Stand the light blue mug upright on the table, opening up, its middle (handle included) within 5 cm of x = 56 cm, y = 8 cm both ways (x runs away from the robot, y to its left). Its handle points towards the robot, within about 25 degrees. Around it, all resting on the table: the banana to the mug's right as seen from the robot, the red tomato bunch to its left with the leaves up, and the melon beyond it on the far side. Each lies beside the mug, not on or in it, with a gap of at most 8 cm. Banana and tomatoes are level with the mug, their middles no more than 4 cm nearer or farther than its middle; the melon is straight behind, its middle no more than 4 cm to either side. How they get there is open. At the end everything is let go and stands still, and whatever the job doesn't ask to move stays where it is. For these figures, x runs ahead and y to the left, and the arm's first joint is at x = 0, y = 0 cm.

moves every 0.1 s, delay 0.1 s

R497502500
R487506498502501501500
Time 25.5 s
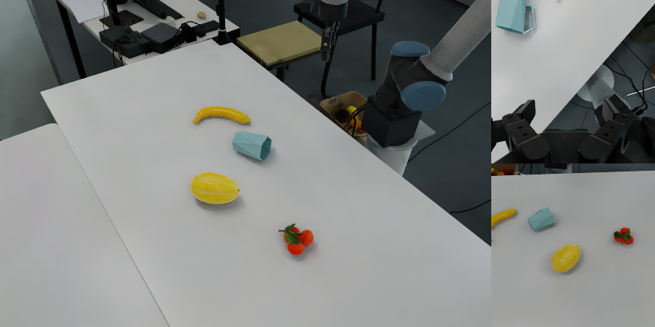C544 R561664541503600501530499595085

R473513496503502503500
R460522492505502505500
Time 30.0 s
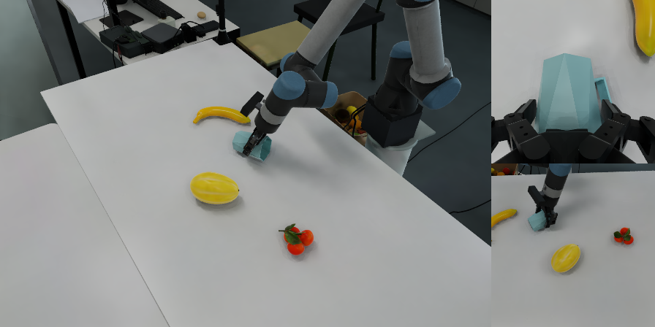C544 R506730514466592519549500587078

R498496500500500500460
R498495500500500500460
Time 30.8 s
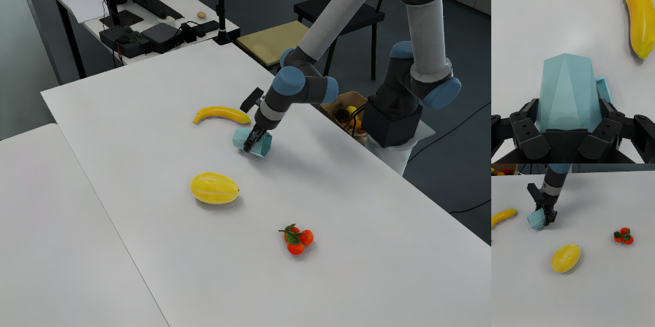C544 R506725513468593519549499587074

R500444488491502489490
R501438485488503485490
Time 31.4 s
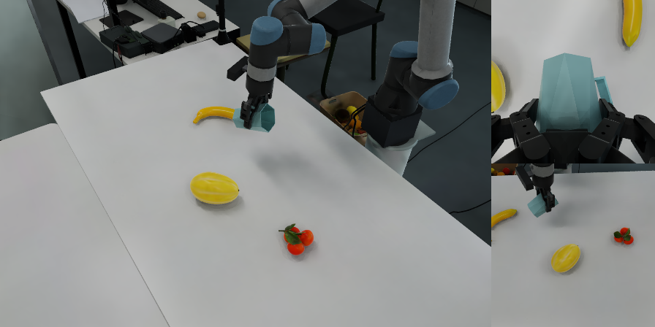C544 R507696506494600502552501585074

R501451488490502489490
R499470494494501494490
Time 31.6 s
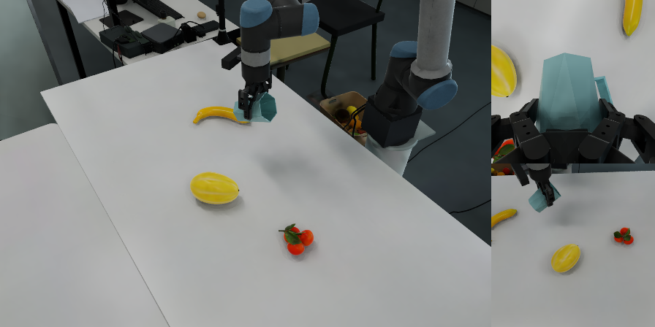C544 R508687504503600496554502584074

R499486498497500498490
R498496501
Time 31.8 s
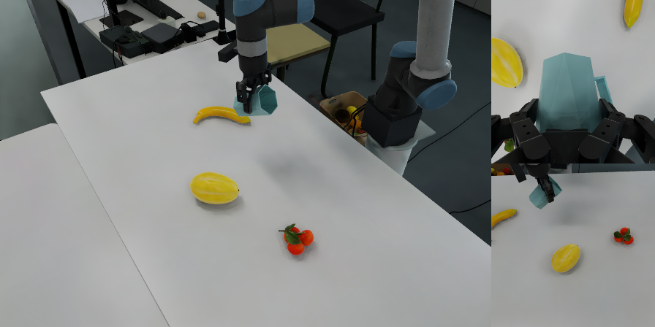C544 R508682503507599492554503584074

R498497500
R498497501
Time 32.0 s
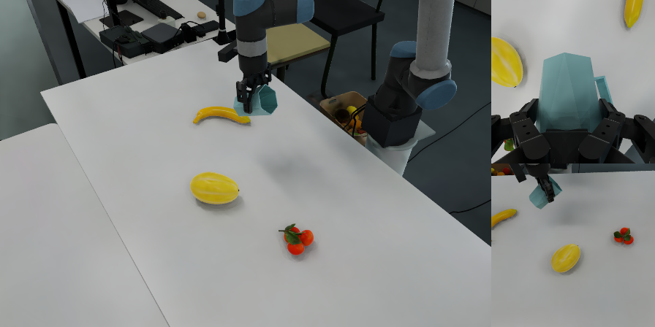C544 R508682503507599492554503584074

R498497500
R499497500
R499498500
hold
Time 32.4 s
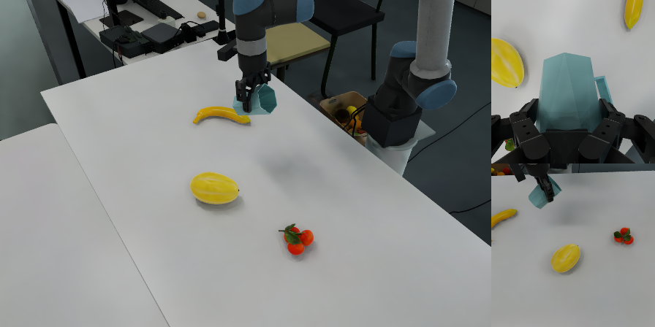C544 R508681503507599492554503584074

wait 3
R502506497499500497490
R505523491495498488490
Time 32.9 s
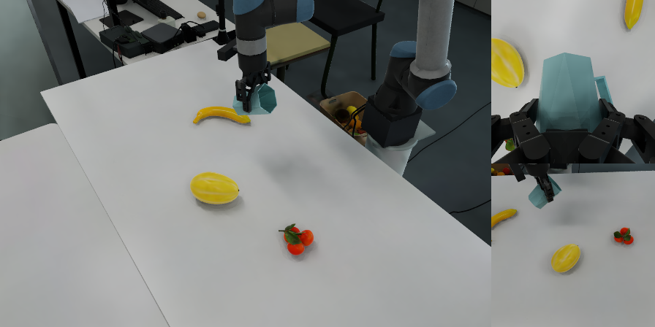C544 R508681503507599491554503584074

R510544481489497477490
R514559474483497467490
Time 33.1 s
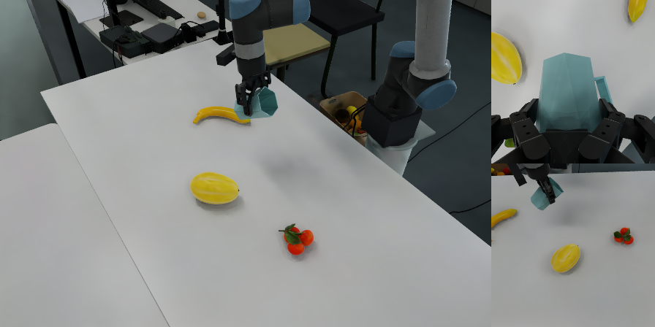C544 R509686501516598488553502585074

R516564468478500461490
R513562467475504459490
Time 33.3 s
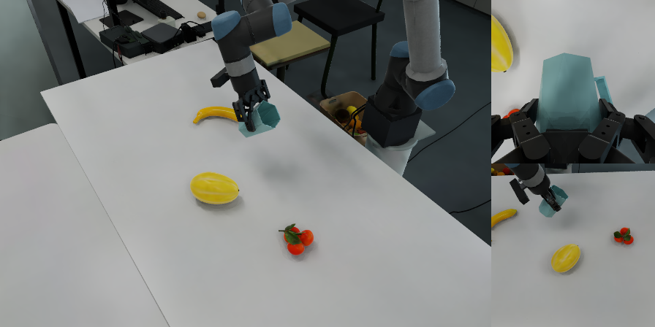C544 R512696495536590478552500585074

R507555468475509462490
R500545473478512467490
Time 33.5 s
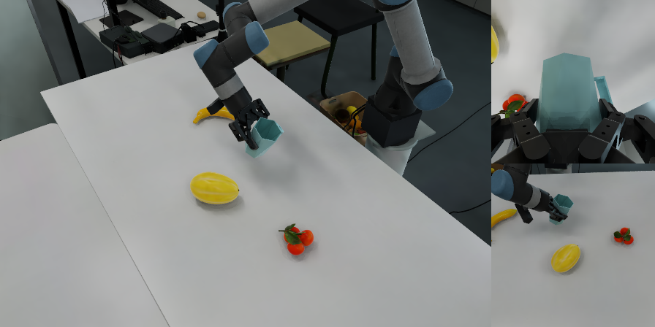C544 R514707489557573463555500584074

R496535479482512474490
R495524487489509483490
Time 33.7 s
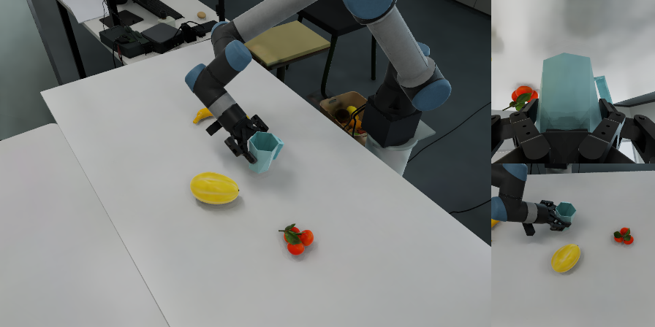C544 R514714484566555449561500579074

R498513495495504492490
R500505499
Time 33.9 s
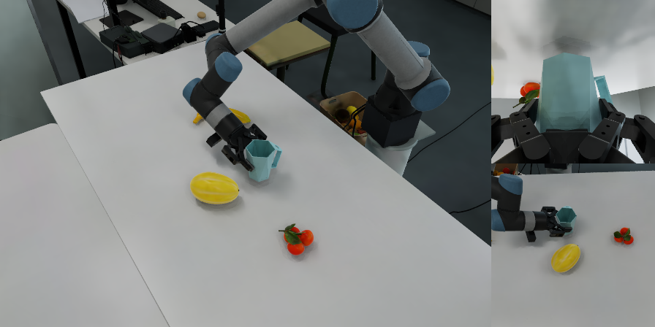C544 R513718482568545442565499576074

R501502501
R500503500
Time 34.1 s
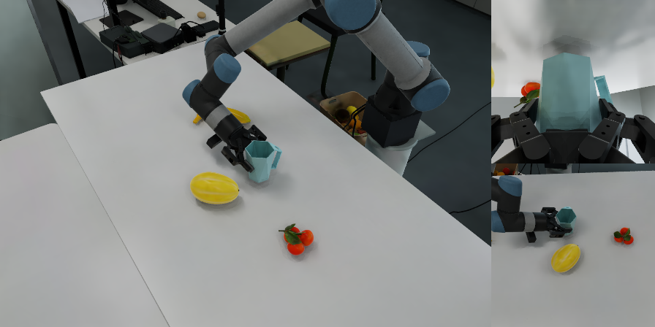C544 R513718482568544442565499576074

R500503500
R501502500
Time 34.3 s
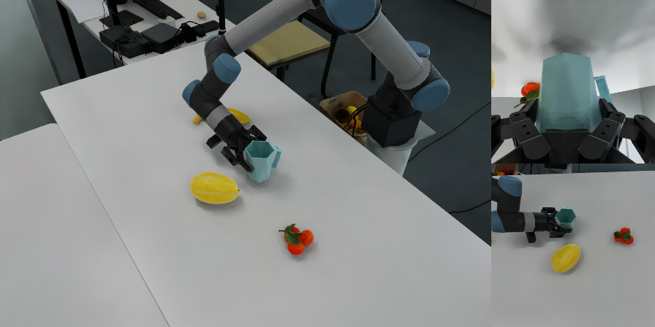C544 R513719482569544442565499576074

hold
hold
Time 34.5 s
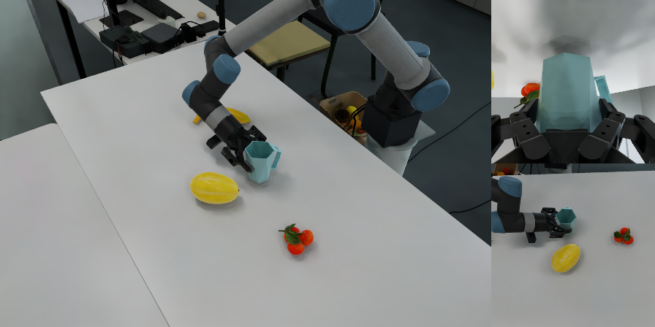C544 R513719482569544442565498576074

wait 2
R500505500
R500510500
R500511500
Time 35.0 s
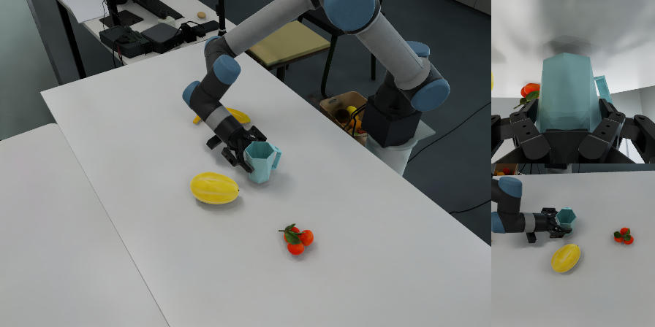C544 R513720482569544442565498576074

R501509500
R501505500
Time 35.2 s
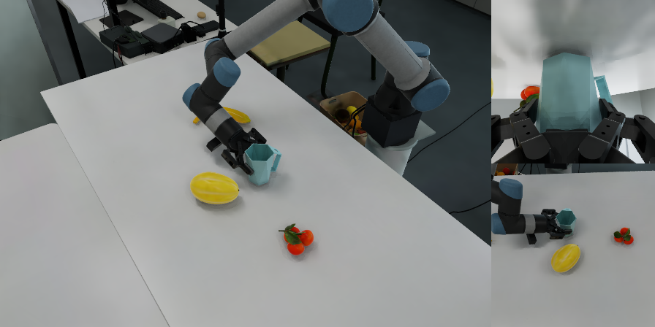C544 R513721482569544442565498576074

R501504500
R500502500500500500514
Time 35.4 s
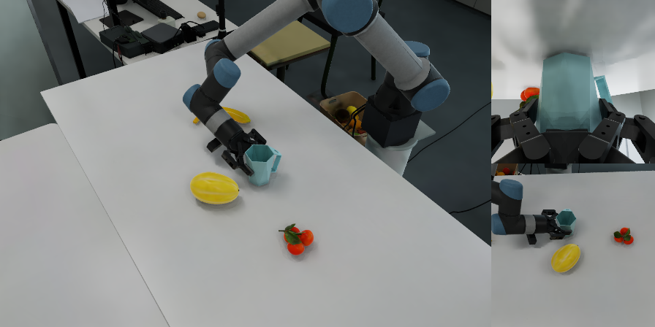C544 R513722482569544442565498576074

R500501500500500500511
R501501500500500500511
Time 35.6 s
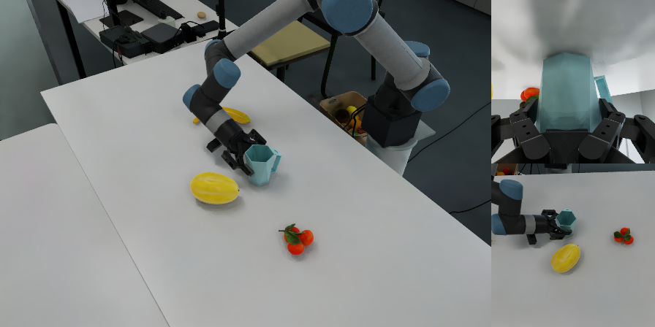C544 R513722482569544442565498576077

R501501500500500500506
R498497502
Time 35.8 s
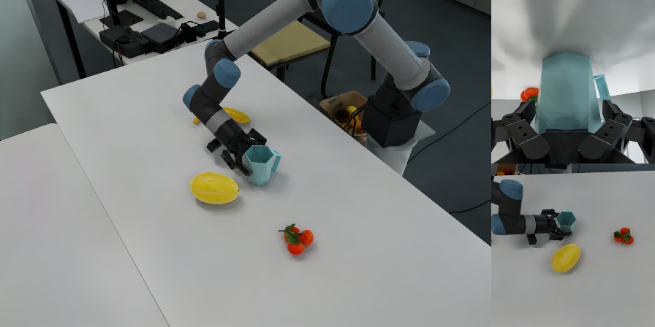C544 R513722482569544442565498576085

R495493504
R488484510
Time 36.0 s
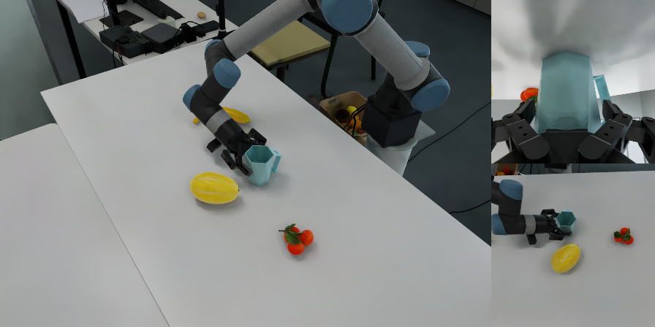C544 R513722482569544442565498576085

R483477515
R482465510500497503500
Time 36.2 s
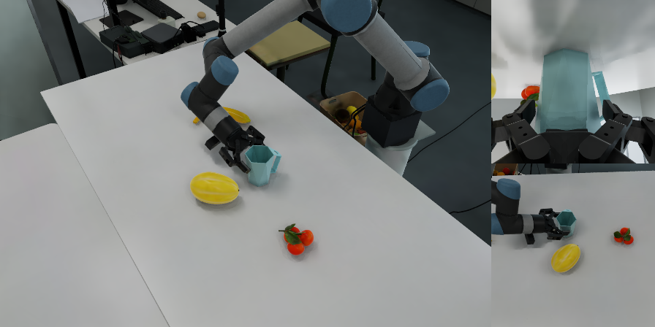C544 R511719484569543442565498576085

R486457503500494506500
R497452486499490510500
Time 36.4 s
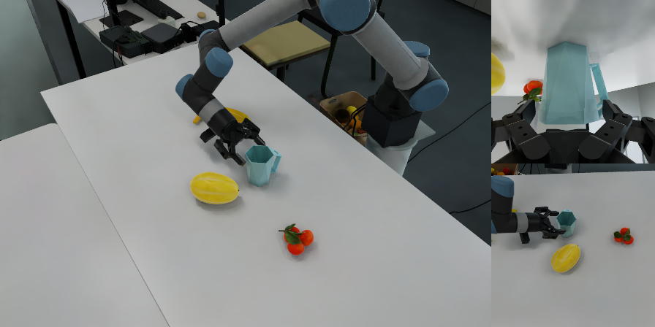C544 R508714486569545443564499577085

R507452474499487513500
R513452465499485514500
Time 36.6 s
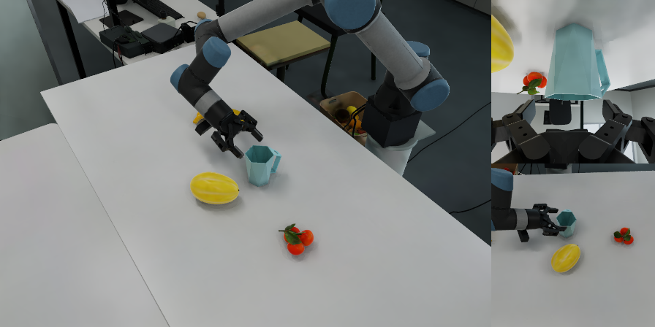C544 R507706484570548448559503581085

R513452465499485514500
R512457470499487512500
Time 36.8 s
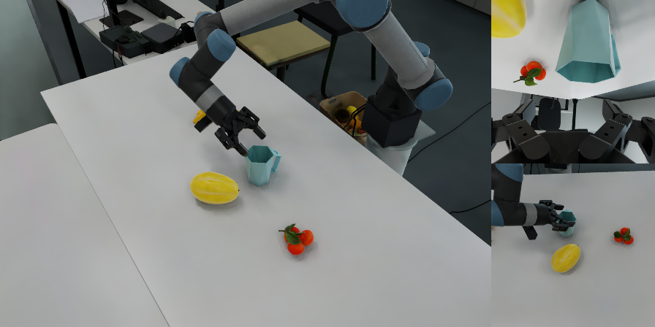C544 R510698477570554454550508586085

R511462473499488511500
R506476484499493507500
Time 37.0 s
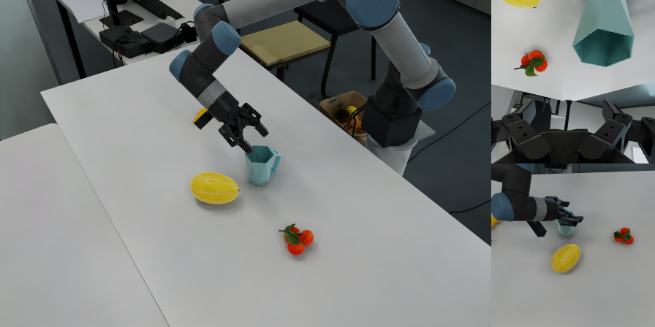C544 R512691472570559460542512590085

R503487493499497504500
R501496500
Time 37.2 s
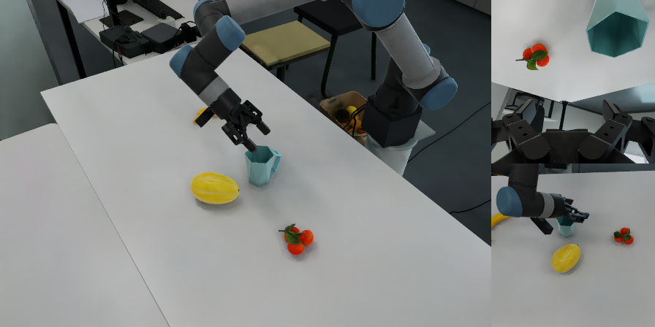C544 R513687469569562462538514592085

R500496500
R500496500
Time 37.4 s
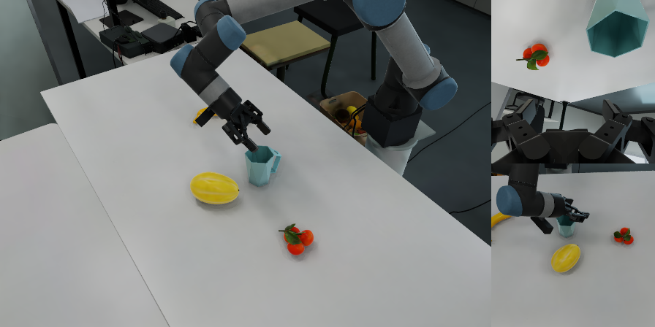C544 R513687469569562462538514592085

R500496500
R500498500
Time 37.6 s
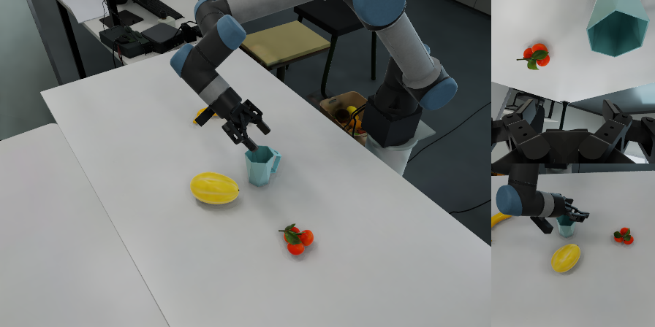C544 R513686469569562462538514592085

hold
hold
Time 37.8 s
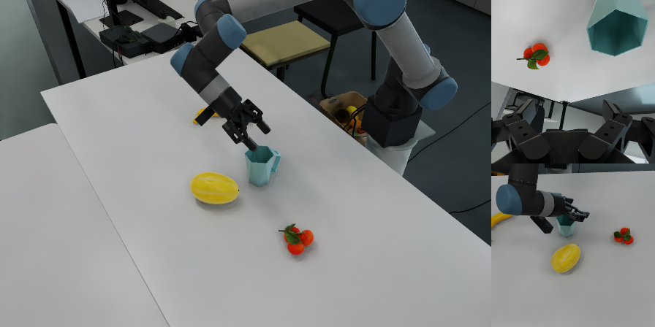C544 R513686469569562462537514592085

R501502498500498501500
R505509492500493505500
R510520484499486511500
R515531476499480517500
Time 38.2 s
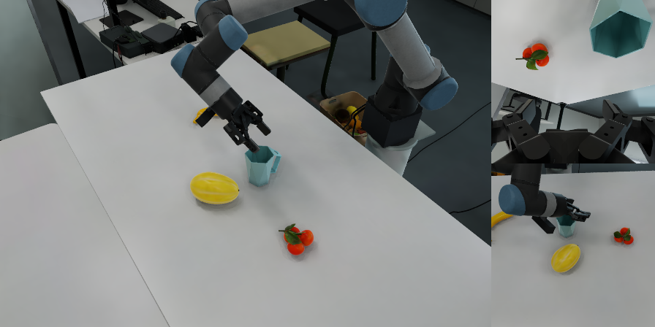C544 R514688467568565466532516593085

R518538469498474522500
R520541463499470525500
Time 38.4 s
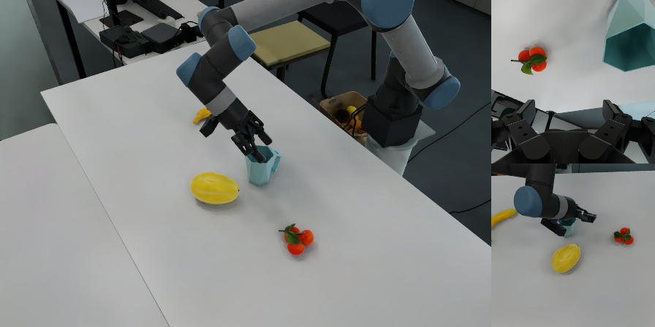C544 R516694463564572474517520596085

R521541458498467527500
R521538455498467528500
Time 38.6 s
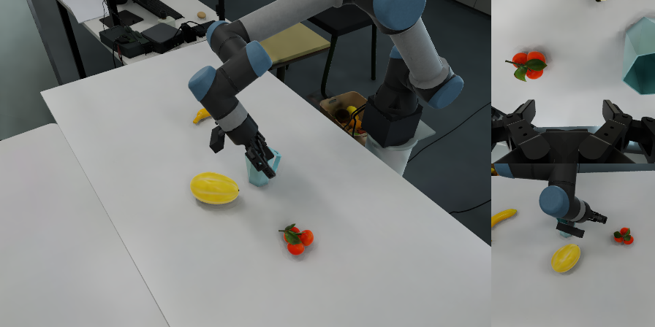C544 R520701456555582485495522597085

R521534453497467529500
R521527452498468528500
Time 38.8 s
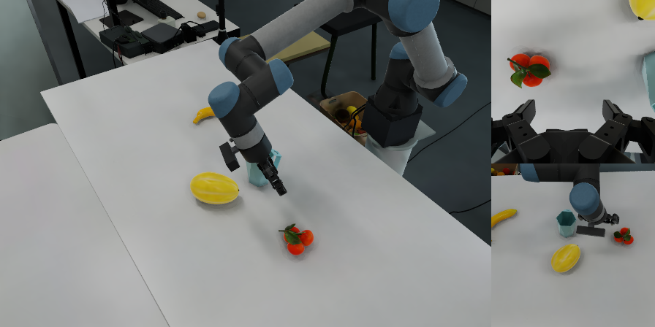C544 R523708448542591494471520593085

R521520453498471526500
R521514457498474524500
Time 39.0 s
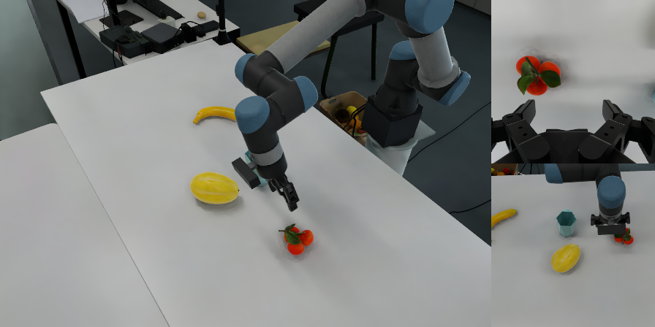C544 R527713439526597499450514585085

R519509464498479520500
R516505472499484515500
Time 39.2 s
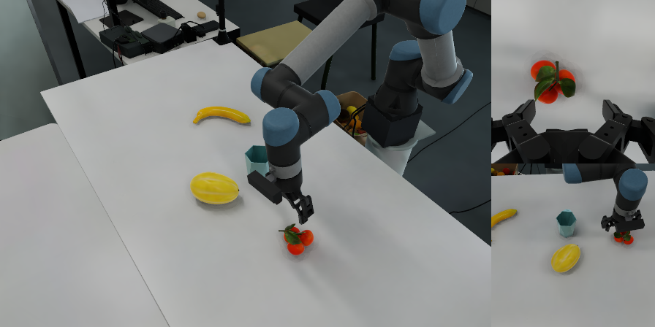C544 R531715431511599500435507576085

R510502483499491509500
R505502493500496504500
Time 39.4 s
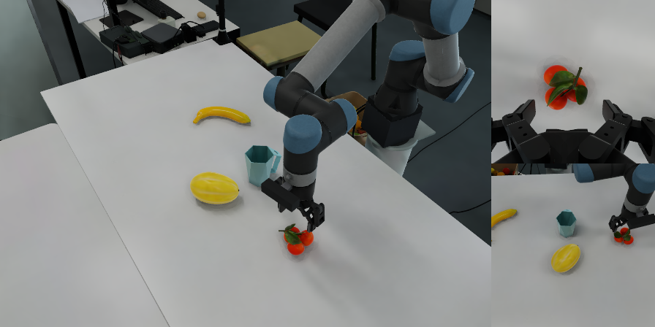C544 R533716426502600500428502570085

R502502499
hold
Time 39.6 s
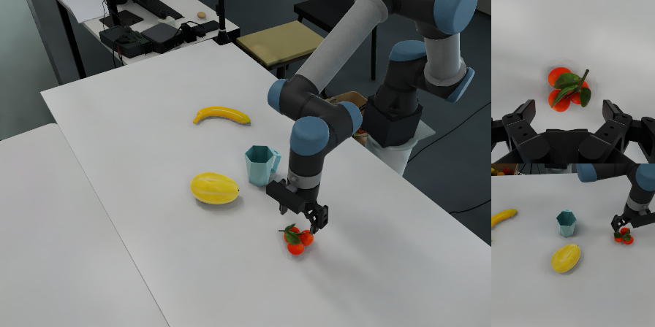C544 R534716425500600500427500568085

R501502500
R501502500
